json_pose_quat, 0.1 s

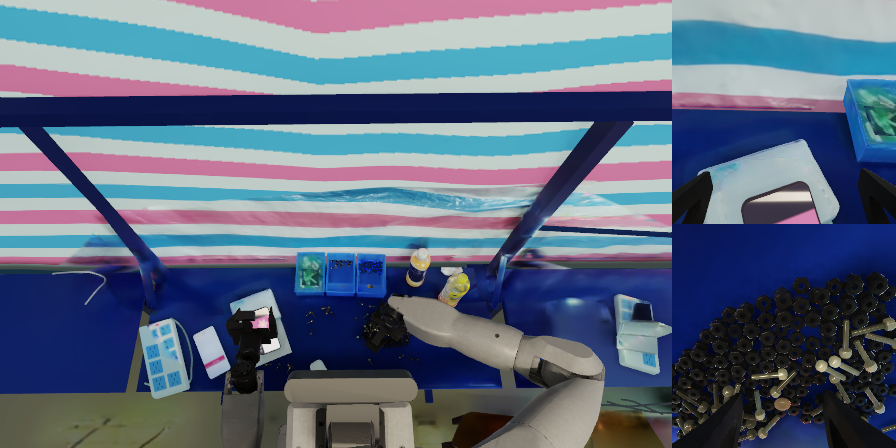R 421 -140 19, 1 0 -100, 61 79 1, 49. L 439 252 142, 92 0 -39, 1 -100 2, 89. Camera 63 20 1421, 46 0 -89, -1 -100 0
{"right": {"position": [0.421, -0.140, 0.019], "rotation": [0.004, 0.321, 0.947, 0.002], "gripper": 0.049}, "left": {"position": [0.439, 0.252, 0.142], "rotation": [0.004, 0.833, 0.009, 0.554], "gripper": 0.089}}

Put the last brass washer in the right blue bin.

{"right": {"position": [0.421, -0.140, 0.024], "rotation": [0.001, 0.322, 0.947, 0.002]}}
